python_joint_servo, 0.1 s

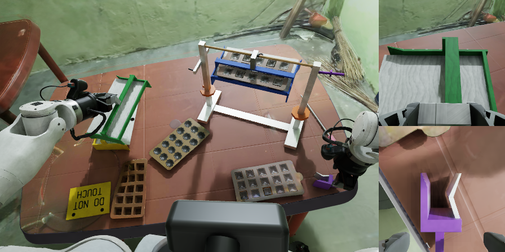R joints 50 -40 -86 -112 58 22 30, 334 -307 74, 3 9 -100, 97 -24 1, 55. L joints -27 2 33 -102 -89 26 -6, 514 384 239, 79 -28 -54, -27 -96 9, 33. Camera -4 -11 851, 54 17 -82, 9 -99 -14
right.servo_j([0.874, -0.706, -1.496, -1.954, 1.016, 0.386, 0.524])
right.gripper.move(0.055)
left.servo_j([-0.472, 0.031, 0.584, -1.777, -1.551, 0.457, -0.108])
left.gripper.move(0.033)

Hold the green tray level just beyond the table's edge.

right.gripper.move(0.056)
left.servo_j([-0.511, -0.136, 0.617, -1.949, -1.607, 0.487, -0.005])
left.gripper.move(0.000)
